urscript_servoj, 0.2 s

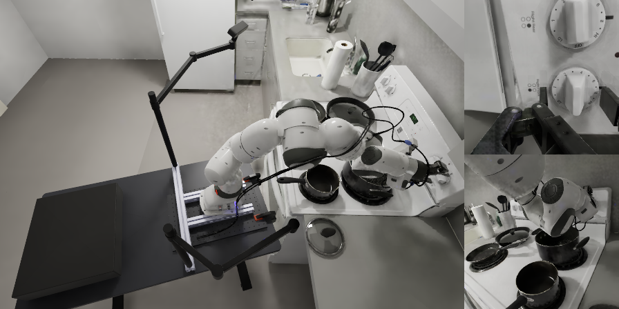R joints -48 31 35 -113 11 209 66, 757 -278 209, 89 -27 -37, 34 -16 93, 59. Camera -135 -554 1004, 15 58 -80, 97 -25 0
servoj([-0.8419, 0.5491, 0.6076, -1.9659, 0.2000, 3.6449, 1.1578])
rq_move(83)

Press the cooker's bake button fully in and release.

servoj([-0.8656, 0.4807, 0.6068, -2.0404, 0.1645, 3.6326, 1.0957])
rq_move(82)
